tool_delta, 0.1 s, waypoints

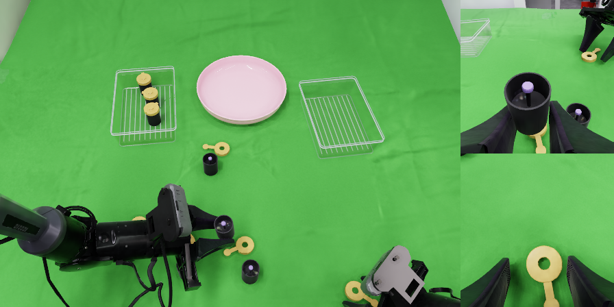R 212 671 190, -46 77 44, 69 0 72, 50. L -9 596 266, 90 35 25, 24 8 -97, 26. Camera 688, 0 82 57, 100 0 0

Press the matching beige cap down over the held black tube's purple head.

R498504507500500500469 L499502502499499500486
